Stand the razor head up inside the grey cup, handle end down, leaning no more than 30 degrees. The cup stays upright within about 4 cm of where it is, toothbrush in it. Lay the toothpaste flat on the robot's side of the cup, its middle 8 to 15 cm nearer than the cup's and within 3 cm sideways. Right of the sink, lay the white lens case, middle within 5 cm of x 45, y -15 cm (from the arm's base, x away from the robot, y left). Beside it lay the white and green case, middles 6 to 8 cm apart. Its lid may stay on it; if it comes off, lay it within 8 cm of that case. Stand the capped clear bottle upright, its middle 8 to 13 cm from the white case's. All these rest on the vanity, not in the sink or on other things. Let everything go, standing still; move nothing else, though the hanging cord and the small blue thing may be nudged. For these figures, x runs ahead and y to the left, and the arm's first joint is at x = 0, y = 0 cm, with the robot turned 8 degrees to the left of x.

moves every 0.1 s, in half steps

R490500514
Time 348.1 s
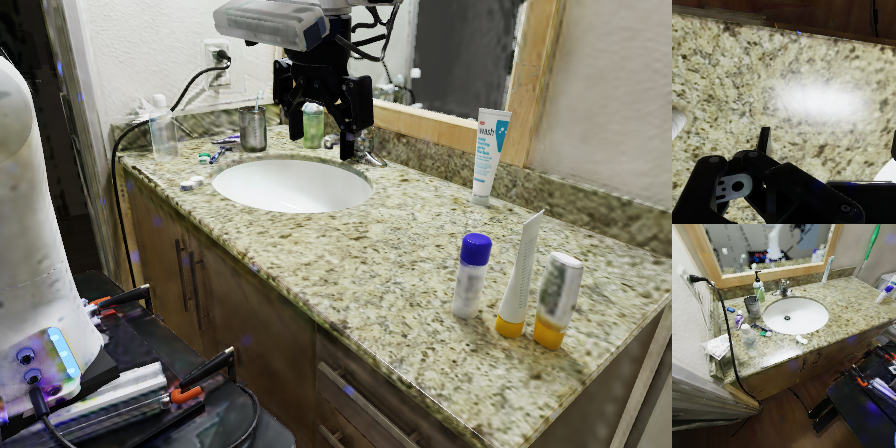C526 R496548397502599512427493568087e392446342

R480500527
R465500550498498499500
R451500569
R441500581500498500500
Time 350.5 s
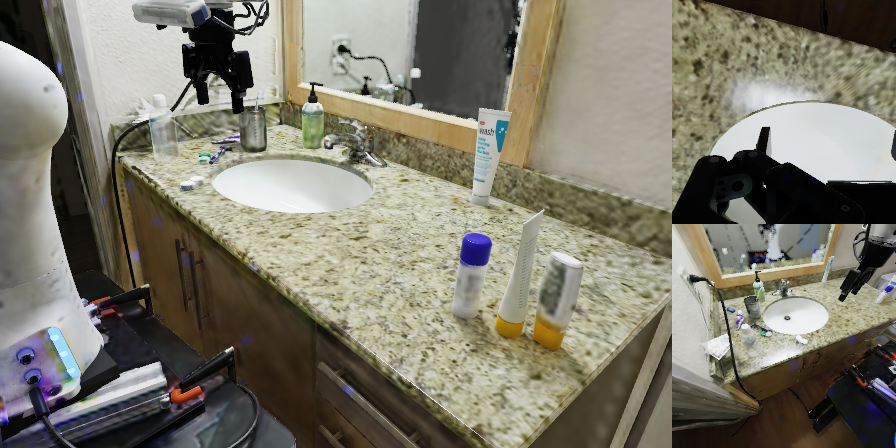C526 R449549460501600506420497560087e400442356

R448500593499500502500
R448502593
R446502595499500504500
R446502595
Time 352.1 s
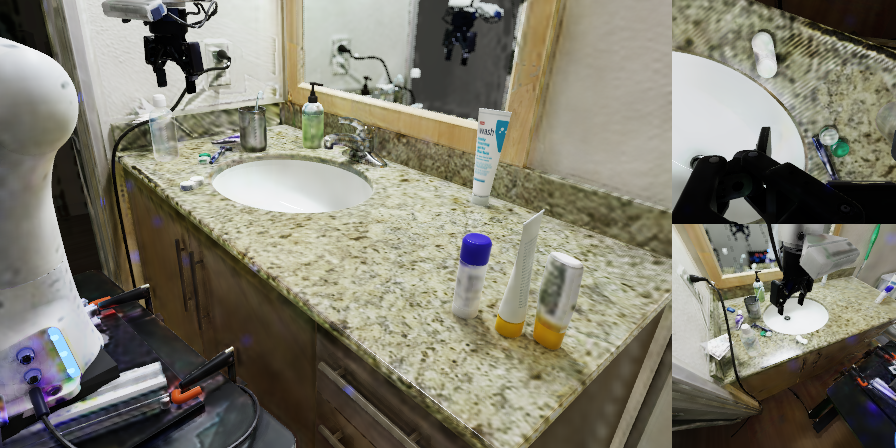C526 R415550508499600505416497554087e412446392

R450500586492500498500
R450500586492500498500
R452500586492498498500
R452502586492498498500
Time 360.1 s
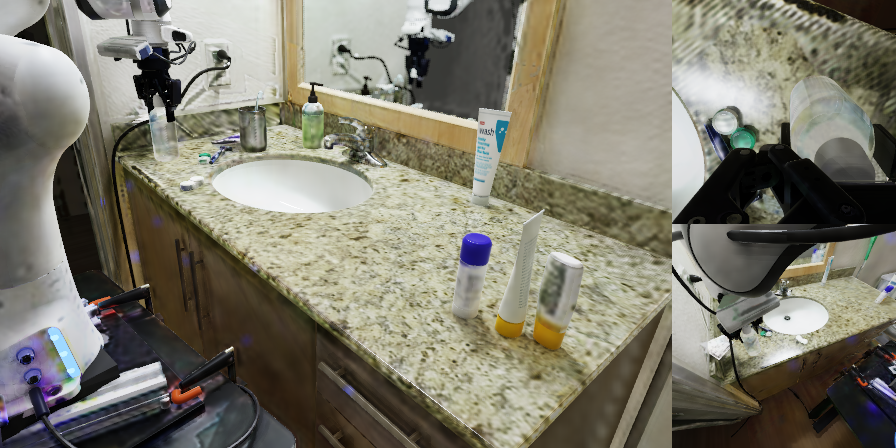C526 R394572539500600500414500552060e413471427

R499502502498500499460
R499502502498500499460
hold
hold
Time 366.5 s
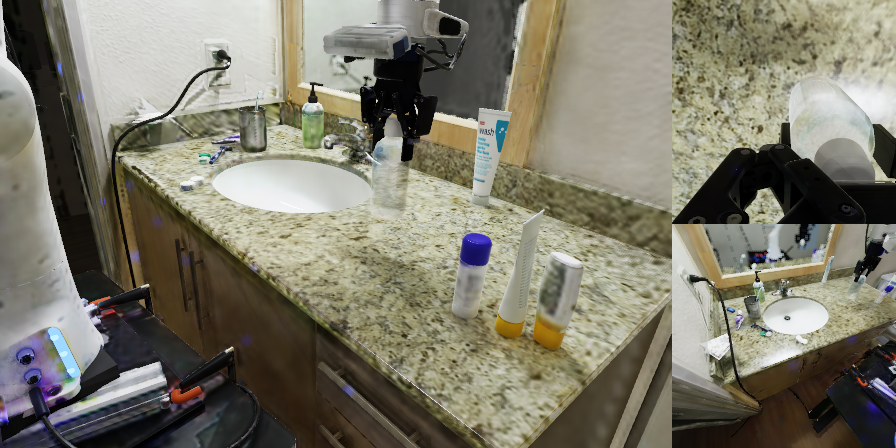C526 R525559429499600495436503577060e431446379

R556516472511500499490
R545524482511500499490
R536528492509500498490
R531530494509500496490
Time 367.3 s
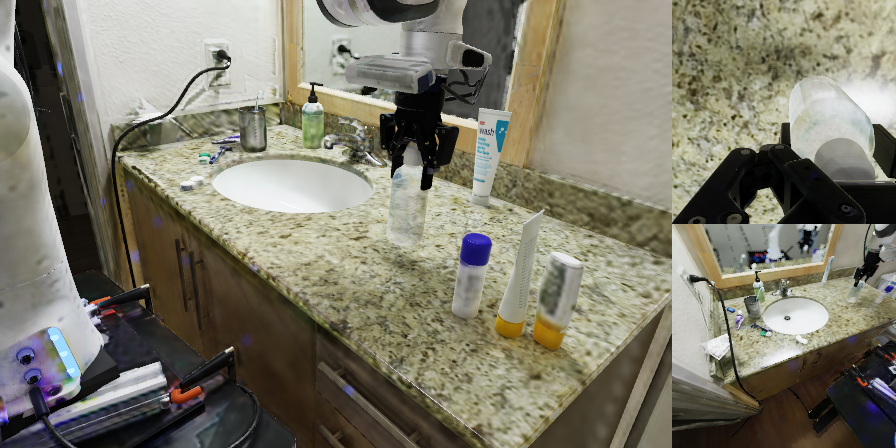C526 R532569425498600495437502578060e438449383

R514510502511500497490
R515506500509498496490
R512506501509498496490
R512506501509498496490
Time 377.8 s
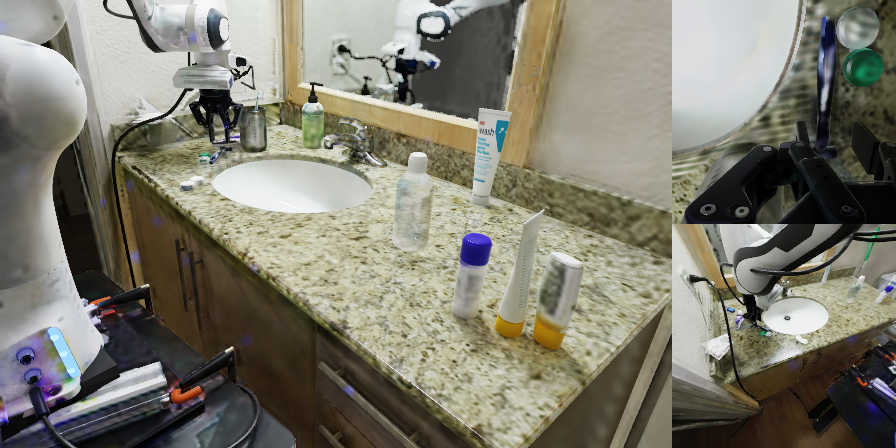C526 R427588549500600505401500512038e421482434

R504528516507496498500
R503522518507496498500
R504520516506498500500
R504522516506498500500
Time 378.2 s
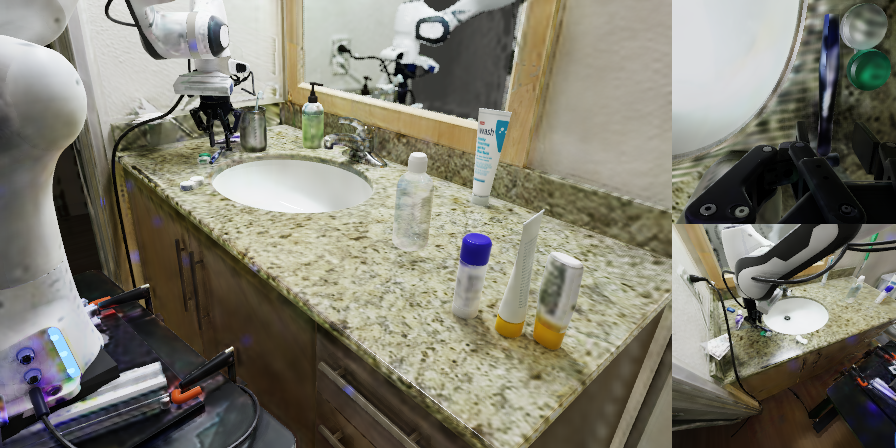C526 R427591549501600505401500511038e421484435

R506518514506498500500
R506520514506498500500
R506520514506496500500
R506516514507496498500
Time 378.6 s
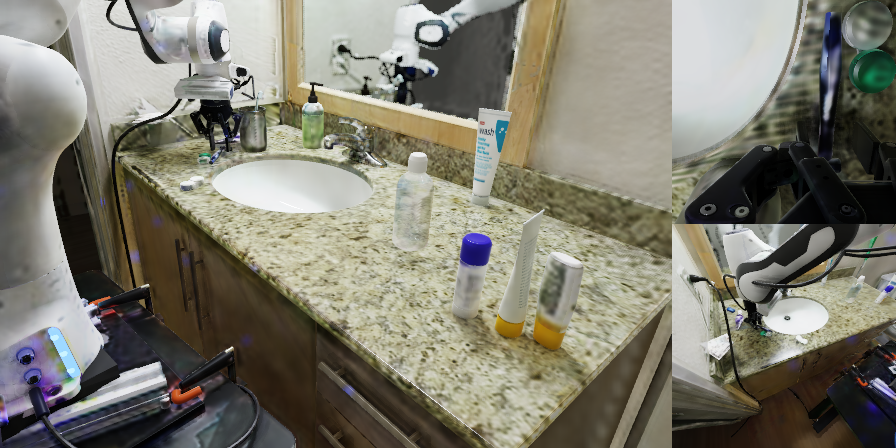C526 R427593549500600505401500511038e421485436

R506512514507496498500
R506506514507498498500
R507504512506498500500
R507502512506498500500
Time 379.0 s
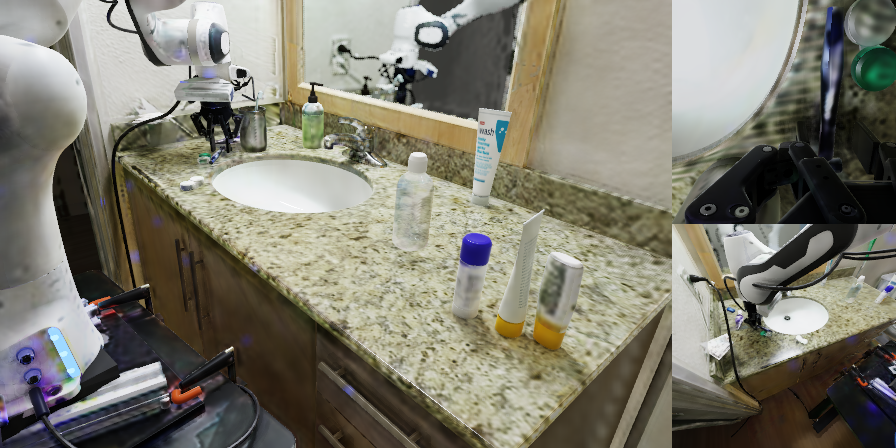C526 R427594550501600507401500511038e421486436

R506504508
R505504504
R502504501
hold
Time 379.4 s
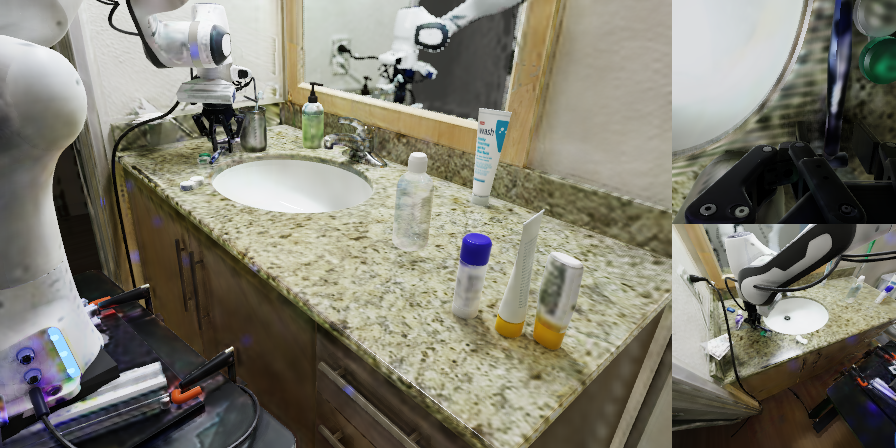C526 R428595551501600508401500511038e421486436

R497500497500498500462
R497498497500500500462
R497498497500500500464
R499498496499500502475
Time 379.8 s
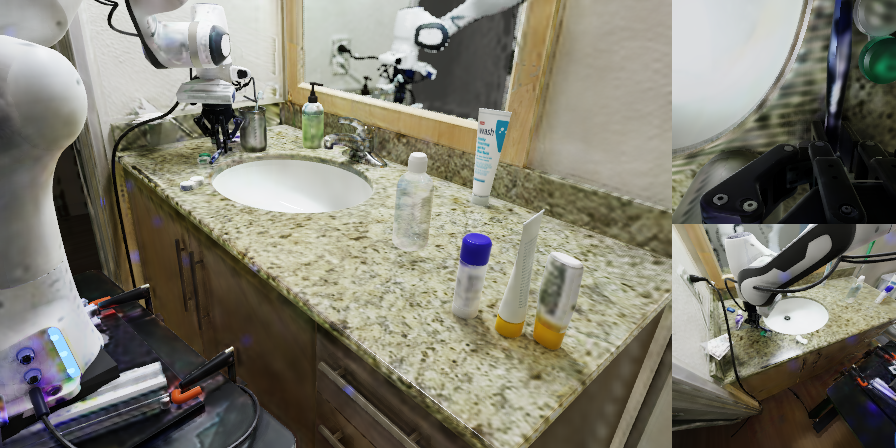C526 R428595552501600509400501510014e421486436

R499498496499500502485
R499498496499500502488
R499498496499500502488
R499498496499500502488
R499498496
R499498496
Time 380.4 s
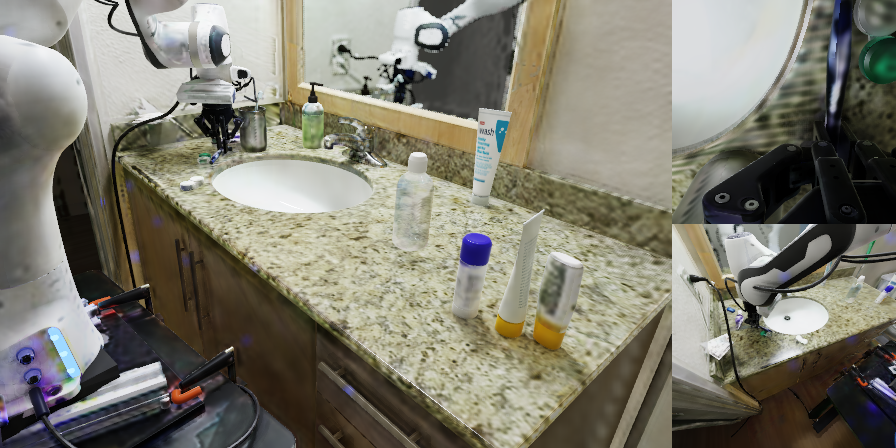C526 R428595552501600509400500510012e421486436

R499498496
R499498496
R499498496
R499498496
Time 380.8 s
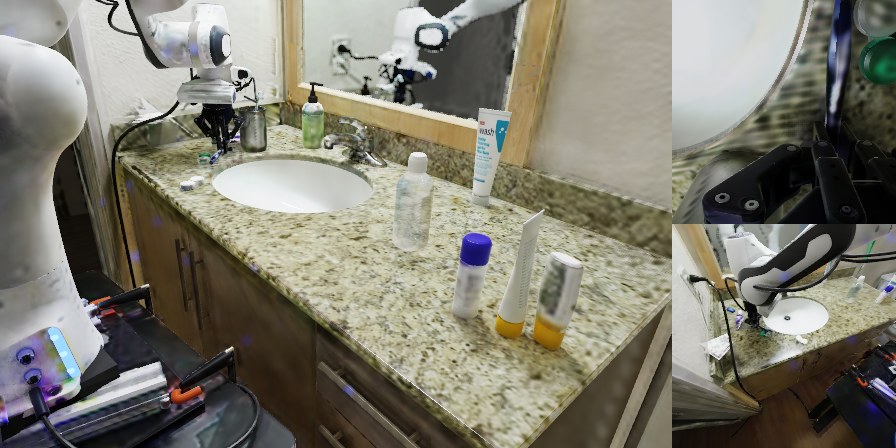C526 R428595551501600508400500510012e421486436

hold
hold
hold
hold
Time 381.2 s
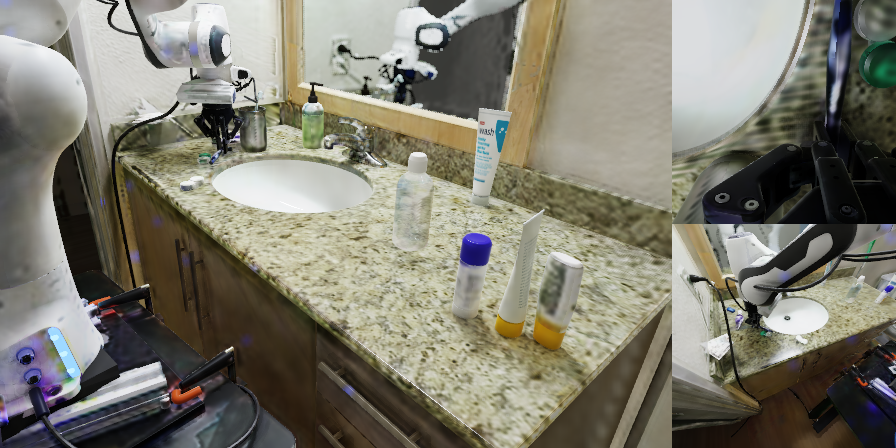C526 R428594551501600508400500510012e421486436

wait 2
R498482501
R498466499
R499440498
R498422493500502500490
R496410491502504499490
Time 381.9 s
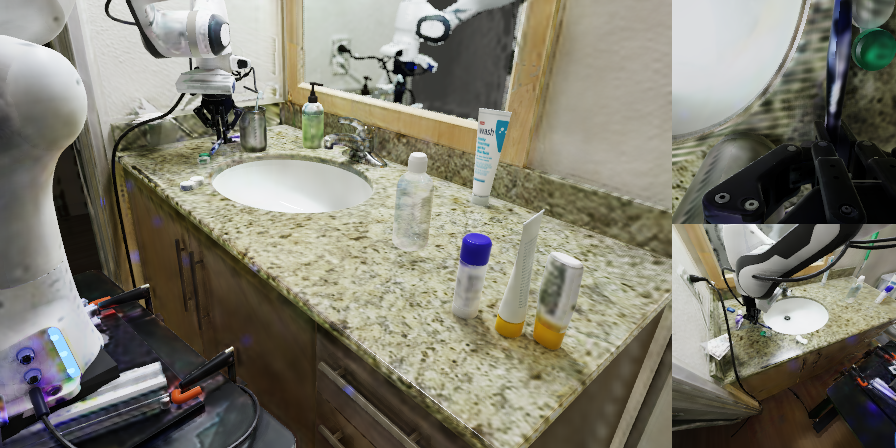C526 R428587552501599511401500510012e421482434

R495404488502508499490
R495404490506512500490
R494408492511516499490
R494410500516522496490
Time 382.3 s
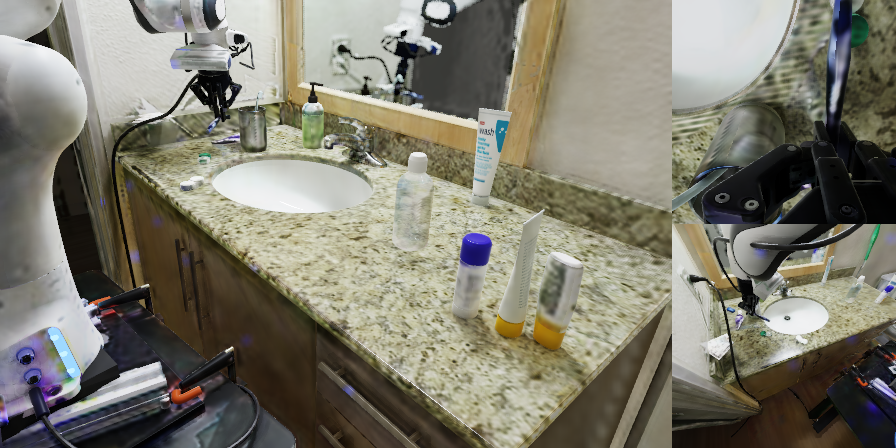C526 R428572553502599517401500514012e419475429

R495414509522526496490
R496418520529532492490
R497422524534534489490
R500426527538536484490
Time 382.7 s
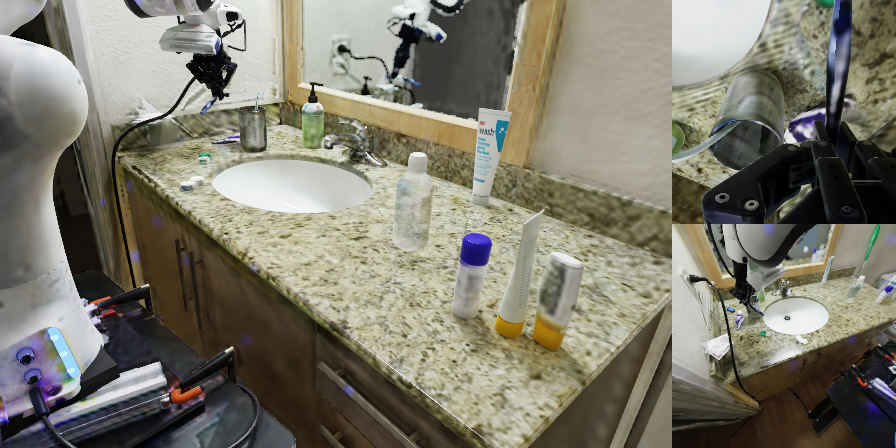C526 R427559557507595531404498527012e417467424

R503428526539536482490
R507432525539534480490
R510434524540532478490
R512438522542530477490
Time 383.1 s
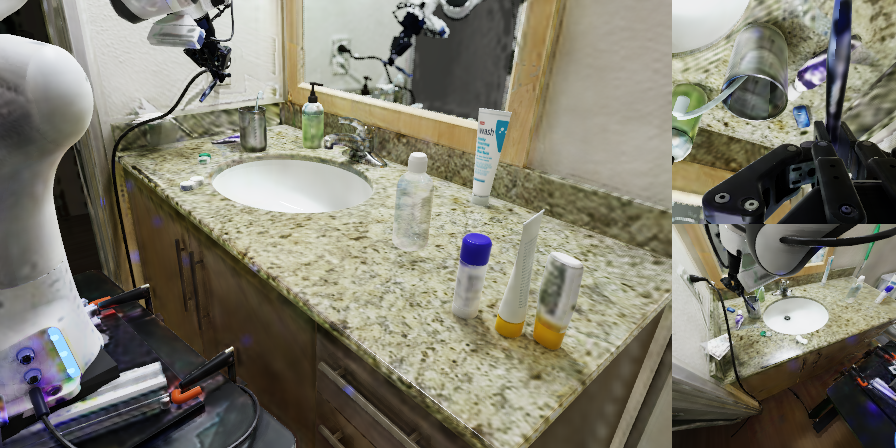C526 R428548562521586547409500542012e412462419

R513442520542528477490
R514448517543524475490
R515450515543522475490
R518456509543518473490
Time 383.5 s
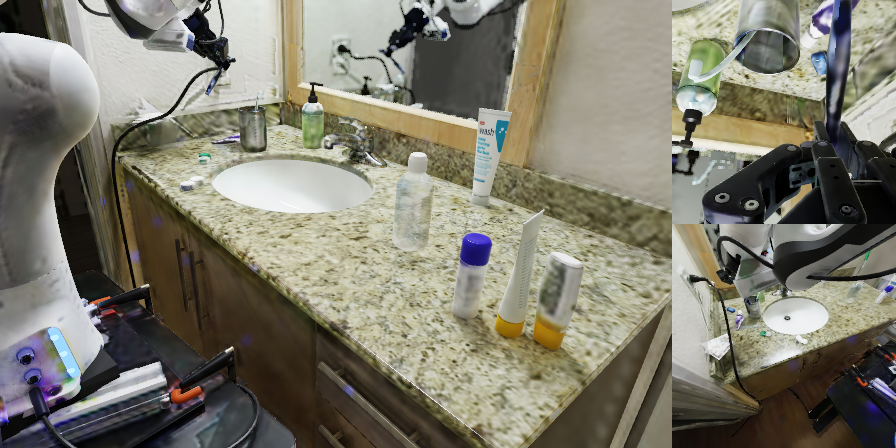C526 R432541564538570560415501553012e405460416

R521460508546516472490
R524466505546510472490
R524472505546506470490
R527480506546502470490
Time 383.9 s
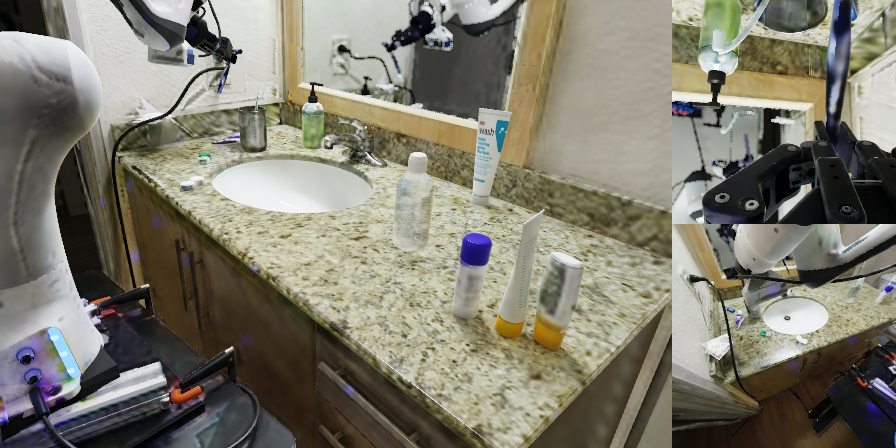C526 R438537562552550570419501559012e398459415

R528484510547500468490
R529490521545498467490
R528490531542498469490
R520484539535498473490
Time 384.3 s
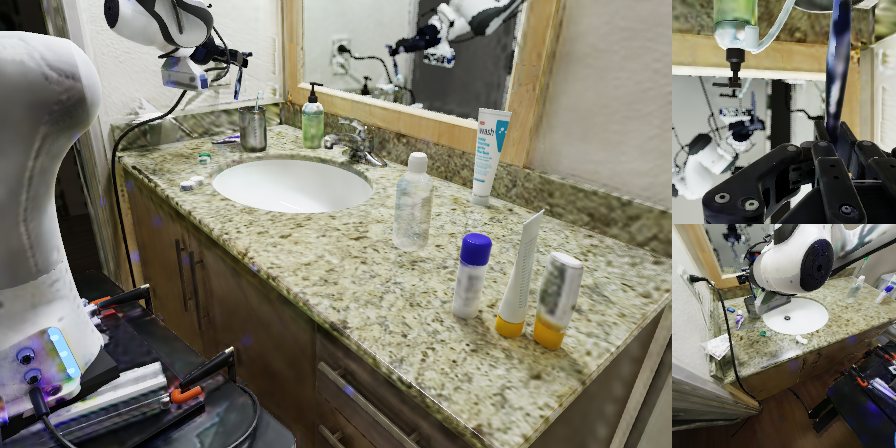C526 R445539559558530576420500561012e392461416

R507480548527496479490
R498478551521494483490
R495472553517494486490e499524525
R492472556517492486490e505522524
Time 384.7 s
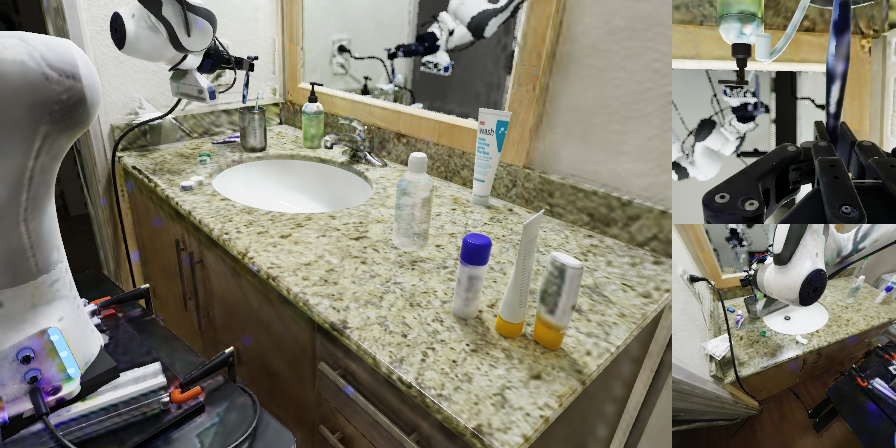C526 R448541560560524577421499561012e391464418

R490472555514492487490
R490474555512492489490
R490476557511492491490
R488478557511492491490
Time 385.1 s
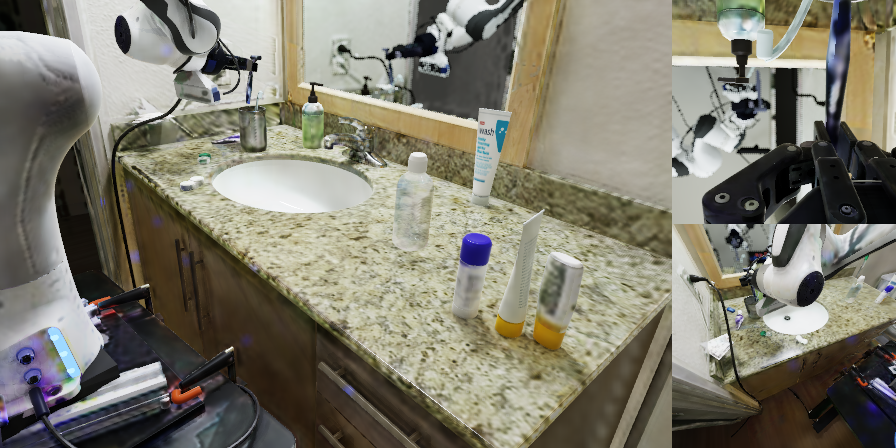C526 R450541562560522577421499562012e392464419

R484478556511492491490
R481480551509492490490e507518521
R477478550509492490490e505516518
R478476546509492490490
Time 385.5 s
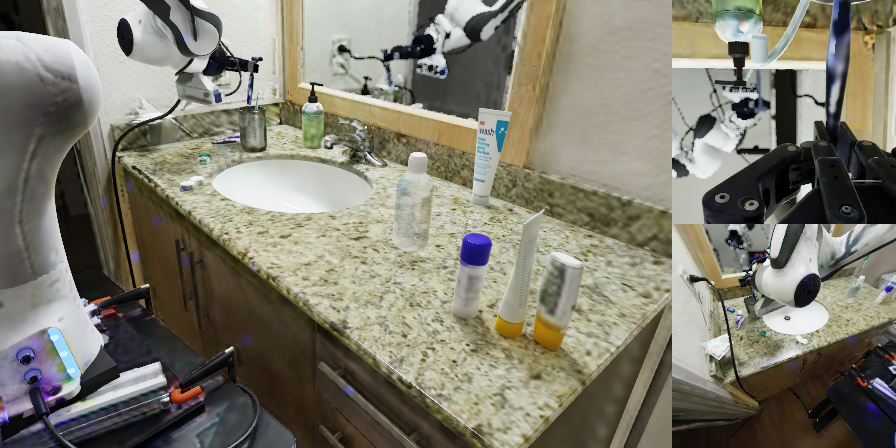C526 R451542563560522577421499562012e393465420

R481472544509492490490
R480470542510492488490
R483474537509494492490
R488486528506496495490
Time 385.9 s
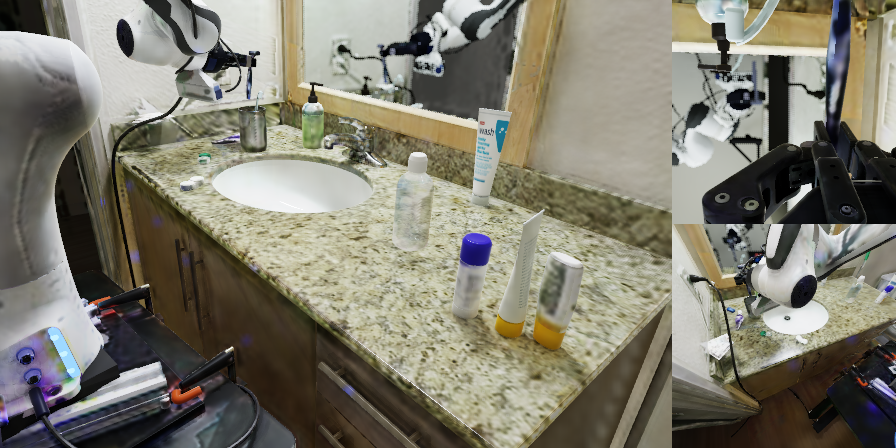C526 R448538567558517579419500559012e394466421

R495496517
R500502506
hold
hold
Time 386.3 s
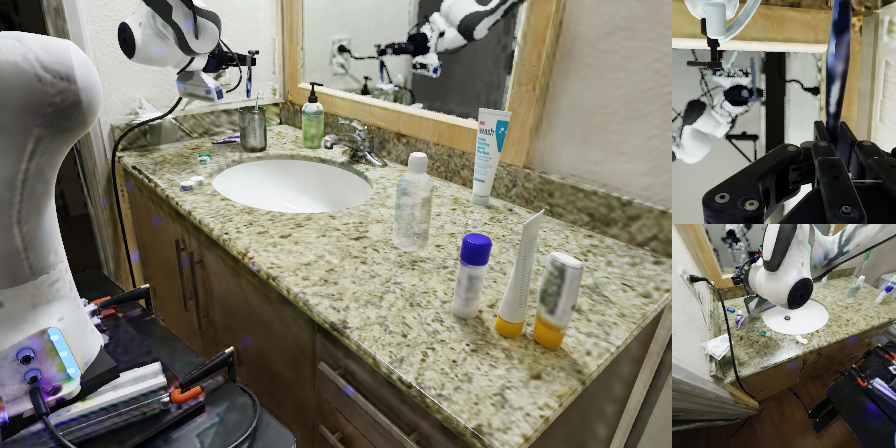C526 R448539569558516580419500559012e393467422

hold
R499498496
R499498496
R499498496
R499498496
R499498496
R499498496
R499498496
R499498496
R499498496
R499498496
R499498496
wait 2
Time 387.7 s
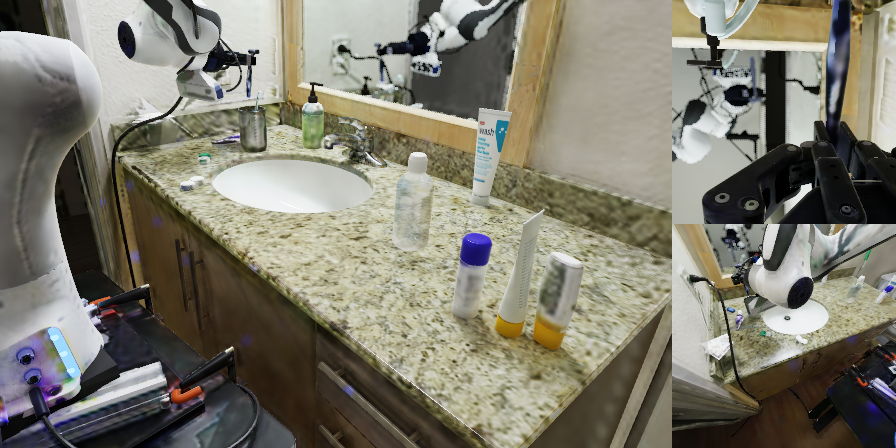C526 R448538569558516580419500559012e393467422

R499502496
R499502496
hold
hold
hold
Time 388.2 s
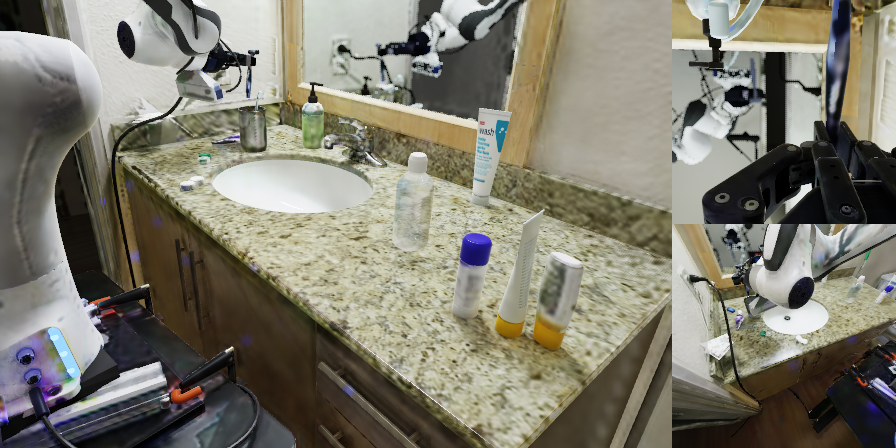C526 R448538568558516580419500559012e393467422

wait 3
R500516500
R498532499
R494552498
R491566502
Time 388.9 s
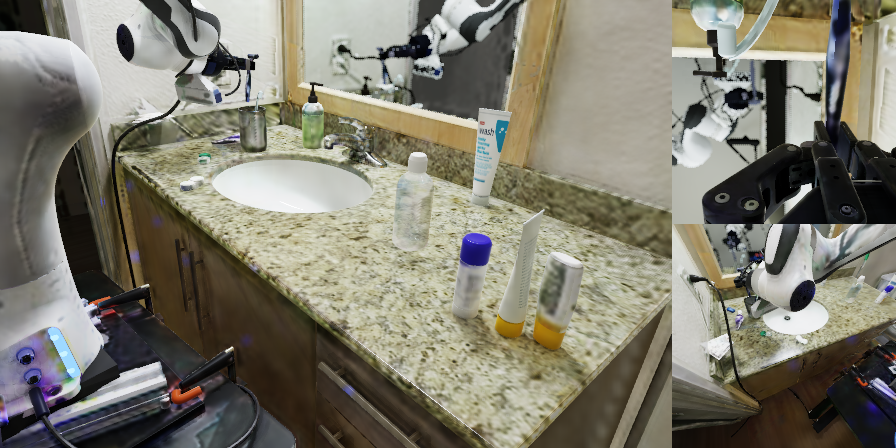C526 R448542567558518580419500559012e393467422

R491576504e509526526
R490580507e514530529
R495560509
R504554509
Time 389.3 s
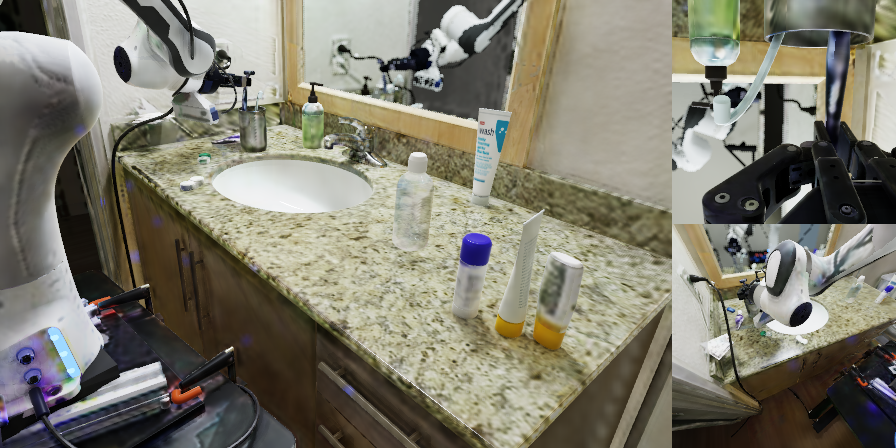C526 R445552566558518580419501558012e394469424

R506548508
R506548508e521522523
R506538508e525518520
R508536509
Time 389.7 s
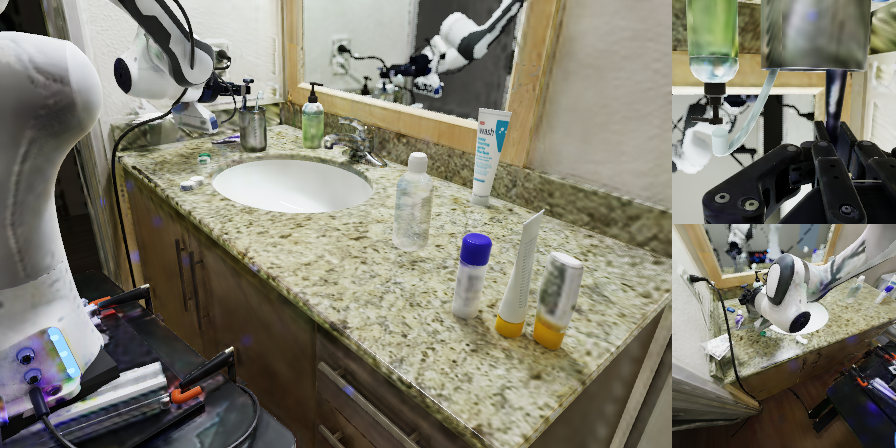C526 R444557566558517580419501558012e395470426

R510532507
R508532507
R506534508e522518517
R506532508e527516516
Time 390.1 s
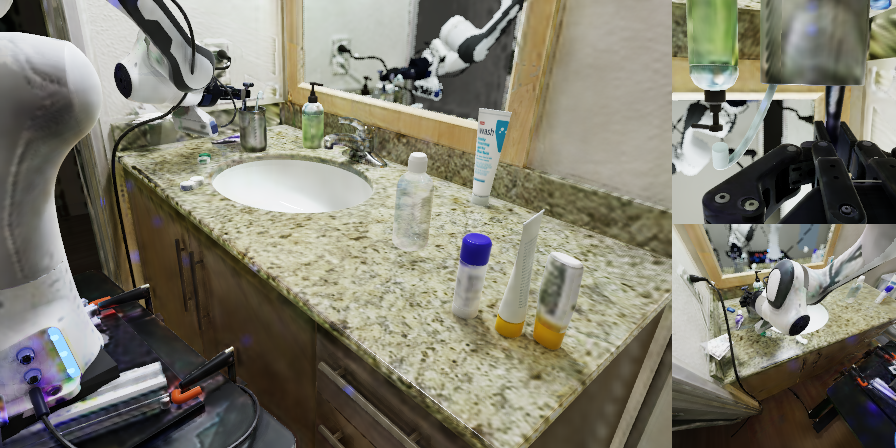C526 R444559566558517580419501558012e397471427

R510532507
R513532506
R511530505
R510526507
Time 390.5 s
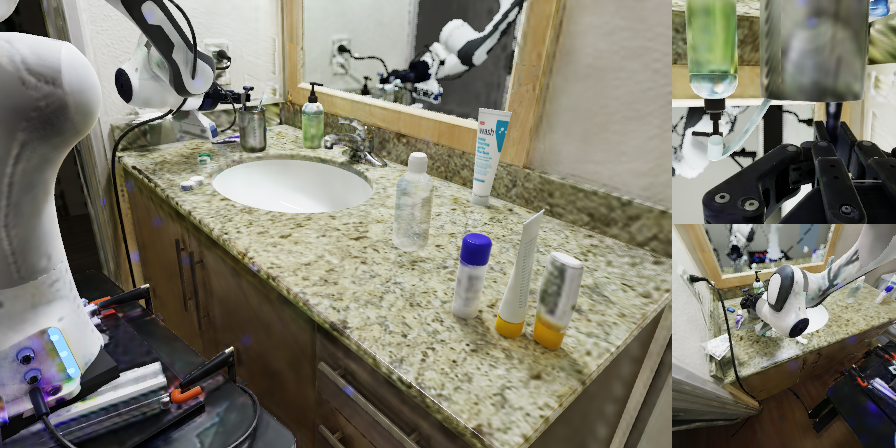C526 R444561566557517580419500558012e399471427

R508522507e519514514
R510520507e519512512
R513518506
R515516506
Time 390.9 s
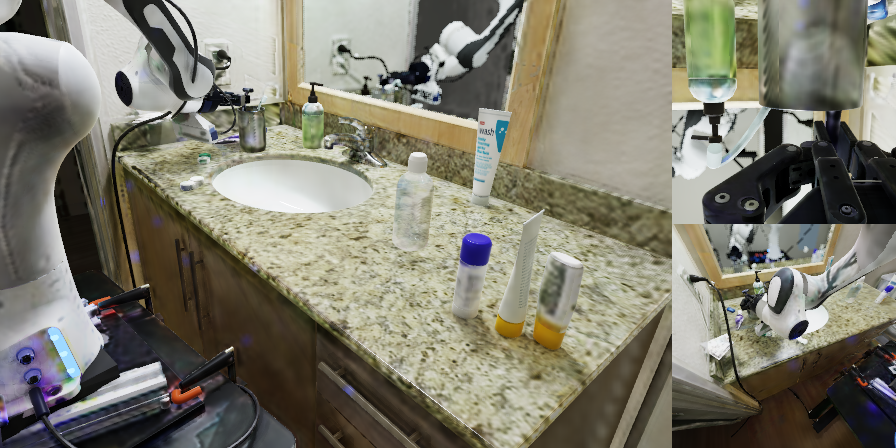C526 R444562566558517580419500558012e400472428

R511512505
R507510506
R502506509
R500502508
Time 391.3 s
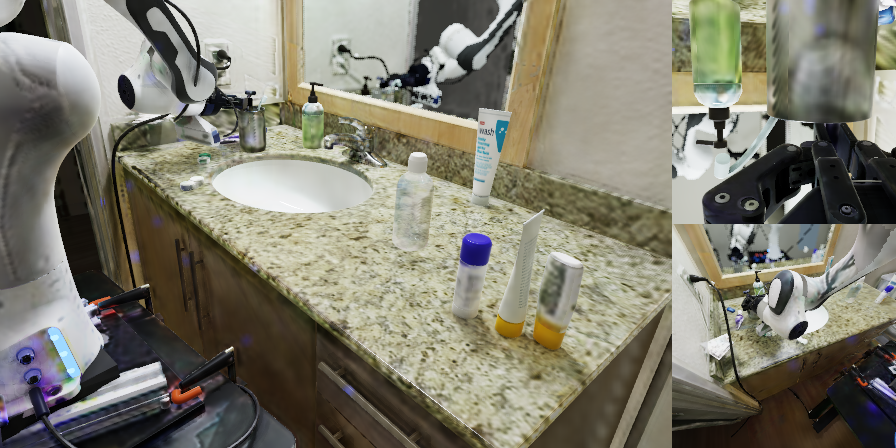C526 R445564566558516580419500559012e401473428

R500500508
R500498506
hold
hold
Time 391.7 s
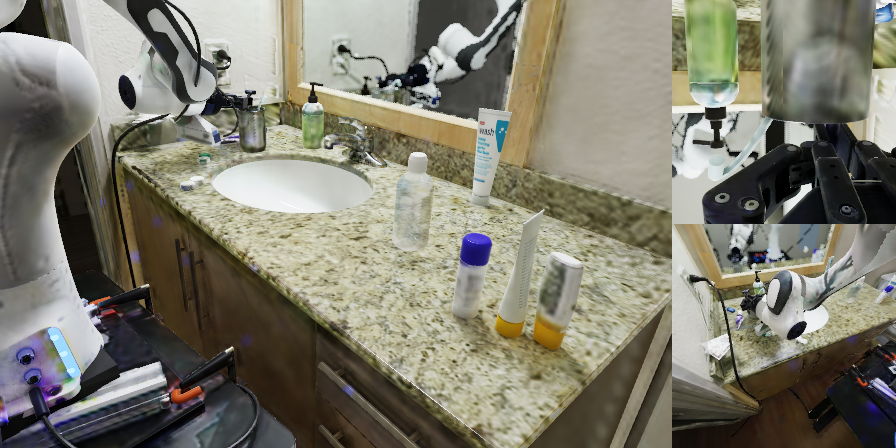C526 R445564567558516580419500559012e401473429

hold
hold
hold
R499502498498500499528
R499502498500500500528
